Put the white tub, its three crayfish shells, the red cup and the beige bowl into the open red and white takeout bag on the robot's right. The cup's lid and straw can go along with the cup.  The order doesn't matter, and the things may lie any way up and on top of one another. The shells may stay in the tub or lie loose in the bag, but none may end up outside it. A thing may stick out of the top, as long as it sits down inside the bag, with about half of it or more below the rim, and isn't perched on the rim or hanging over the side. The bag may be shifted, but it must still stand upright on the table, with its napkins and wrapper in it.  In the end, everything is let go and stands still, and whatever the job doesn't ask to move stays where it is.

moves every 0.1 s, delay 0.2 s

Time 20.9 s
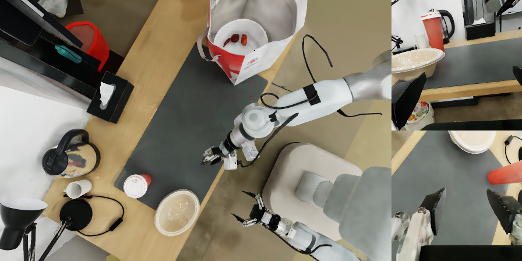C587 R512725221448568449421438497049e627636291 L544740187412504547548508588099e690734110

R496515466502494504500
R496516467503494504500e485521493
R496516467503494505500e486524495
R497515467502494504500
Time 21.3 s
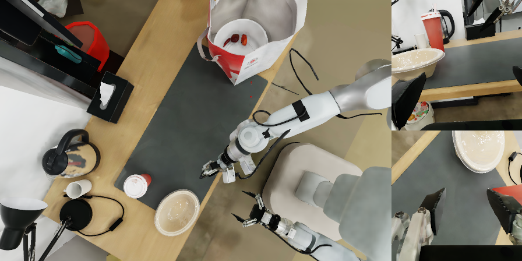C587 R511732208448568448426434488049e621641286 L544740187412504547548508588099e690734110

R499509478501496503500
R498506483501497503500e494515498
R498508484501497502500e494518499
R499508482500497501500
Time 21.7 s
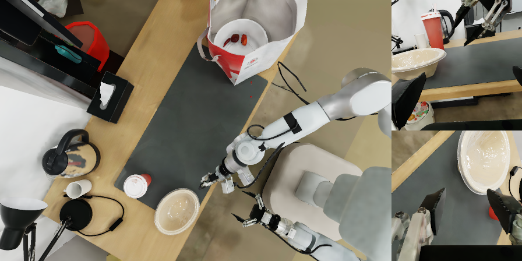C587 R510737199448566446431430481049e616648284 L544740187412504547548508588099e690734110

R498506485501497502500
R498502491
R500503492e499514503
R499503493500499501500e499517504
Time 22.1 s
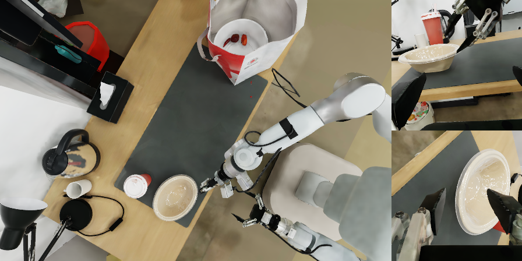C587 R509739194449566445432430478049e614652283 L544740187412504547548508588099e690734110

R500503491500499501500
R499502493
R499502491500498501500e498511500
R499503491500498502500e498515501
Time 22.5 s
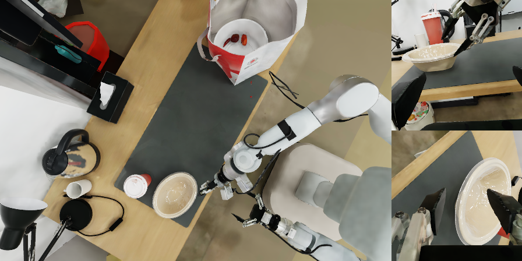C587 R509741191449566445433429477049e614657283 L544740187412504547548508588099e690734110

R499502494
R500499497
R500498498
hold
